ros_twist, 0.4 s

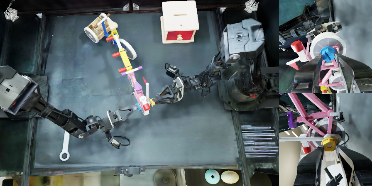R -64 -88 97, -33 94 0, -13 -4 -99, 22. L -89 -11 99, 34 -94 -6, 17 12 -98, 23. Camera -290 -27 914, 30 0 -95, -3 -100 -1

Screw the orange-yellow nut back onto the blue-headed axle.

right_twist: {linear: {x: 0.001, y: 0.003, z: 0.000}, angular: {x: 0.15, y: -0.40, z: -0.01}}
right_gripper: {position: 0.000}
left_twist: {linear: {x: 0.003, y: 0.000, z: 0.000}, angular: {x: -0.13, y: 0.34, z: 0.02}}
left_gripper: {position: 0.000}
